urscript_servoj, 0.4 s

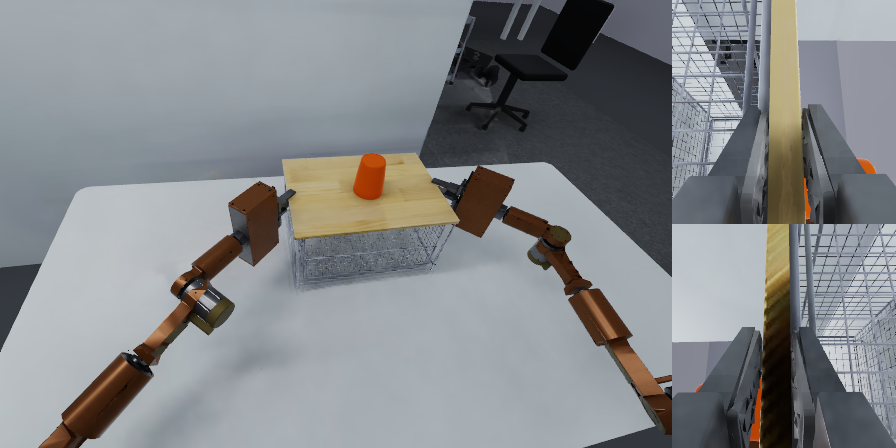R joints 138 -54 -83 -68 120 49 7, 841 -408 194, 68 73 -2, -2 -1 -100, 9. L joints 28 105 -68 -71 6 14 -100, 825 -48 192, 74 -67 -2, 2 0 100, 9. Base. Head -12 48. Camera 296 -9 681, 66 -19 -73, -18 -98 10
servoj([2.4125, -0.9414, -1.4438, -1.1809, 2.1014, 0.8492, 0.1271]) # right
rq_move(227) # right
servoj([0.4878, 1.8330, -1.1846, -1.2401, 0.0985, 0.2524, -1.7414]) # left
rq_move(227) # left
set_base([0.000, 0.000, 0.0000])
set_head([-0.2081, 0.8366])

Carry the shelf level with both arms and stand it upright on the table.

servoj([2.4140, -0.9586, -1.4445, -1.1408, 2.1211, 0.8715, 0.0737]) # right
rq_move(255) # right
servoj([0.4991, 1.8417, -1.1964, -1.2072, 0.1015, 0.2097, -1.7271]) # left
rq_move(255) # left
set_base([0.000, 0.000, 0.0002])
set_head([-0.2074, 0.8345])
